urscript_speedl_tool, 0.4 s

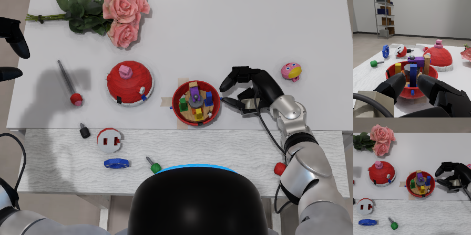R 53 778 342, -99 4 -14, -15 -3 99, 15, tips -8 66 125, -12 89 122, -48 36 55. L -276 536 298, 60 80 -3, 38 -25 89, 18, tips 17 72 123, 17 95 127, 51 47 52. Camera 845, -6 93 35, 100 6 0

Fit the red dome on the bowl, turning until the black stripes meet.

speedl(in_tool([0.001, 0.000, 0.000, 0.00, -0.01, 0.01]), a=5) # right
rq_move(197) # right
set_thumb([0.000, 0.000, 0.000]) # right
set_index([0.000, 0.000, 0.000]) # right
set_middle([0.000, 0.000, 0.000]) # right
speedl(in_tool([0.000, 0.000, 0.000, 0.00, 0.00, 0.00]), a=5) # left
rq_move(194) # left
set_thumb([0.000, 0.000, 0.000]) # left
set_index([0.000, 0.000, 0.000]) # left
set_middle([0.000, 0.000, 0.000]) # left
